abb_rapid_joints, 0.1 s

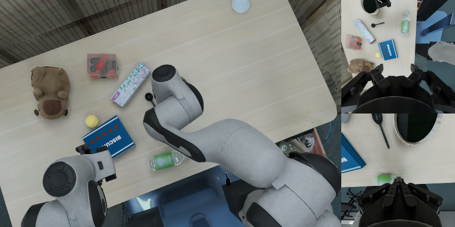R joints 20 13 5 -126 9 117 -26, 403 -25 138, -38 0 -92, 0 -100 0, 1. L joints 1 -41 1 -152 1 113 45, 339 258 329, 5 1 -100, -100 -2 -5, 85. Camera 298 20 1326, 13 -3 -99, -30 -95 -1
T_ROB_R: MoveAbsJ [19.6,12.5,5.4,-125.8,9.4,117.4,-25.8], vmax, fine, tool0;
T_ROB_R: g_MoveTo 1.3;
T_ROB_L: MoveAbsJ [0.7,-41.5,0.8,-152.2,1.0,113.2,44.7], vmax, fine, tool0;
T_ROB_L: g_MoveTo 84.9;

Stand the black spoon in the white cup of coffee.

T_ROB_R: MoveAbsJ [19.6,12.5,5.4,-126.0,9.2,117.8,-25.8], vmax, fine, tool0;
T_ROB_R: g_MoveTo 1.5;
